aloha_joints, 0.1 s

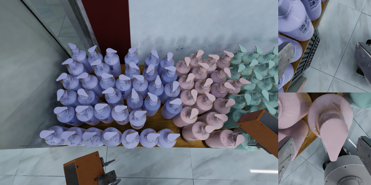R joints 67 40 -35 -98 100 69 108, 450 -378 244, 0 0 -100, -74 -67 0, 53. L joints -3 77 -45 -122 -46 108 -19, 359 101 250, 16 -44 -88, -94 -34 0, 53. Camera 445 24 750, 36 -3 -93, -4 -100 2
[-0.044, 1.344, -0.778, -2.124, -0.800, 1.887, -0.332, 0.63, 1.161, 0.704, -0.611, -1.712, 1.745, 1.210, 1.891, 0.63]

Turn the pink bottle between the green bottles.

[-0.046, 1.343, -0.784, -2.123, -0.799, 1.883, -0.333, 0.62, 1.166, 0.679, -0.617, -1.723, 1.737, 1.209, 1.852, 0.62]
